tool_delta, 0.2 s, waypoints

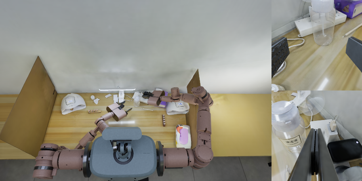R 101 1280 785, -73 55 41, 50 1 87, 0. L -46 1300 702, 64 42 64, 68 7 -73, 82. Camera 1380, 2 83 55, 100 -2 0

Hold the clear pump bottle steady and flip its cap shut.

R500500500 L502520520501516493501
